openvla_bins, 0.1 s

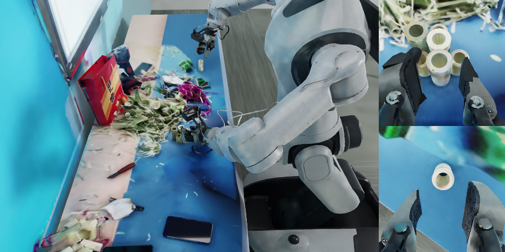R 72 -385 1689, -32 86 40, -65 -51 57, 42. L -7 20 1279, -58 -14 80, 76 -44 48, 34. Camera 942, -1 -74 -67

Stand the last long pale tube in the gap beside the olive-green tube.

125 135 131 128 128 128 91 130 126 118 128 128 128 72
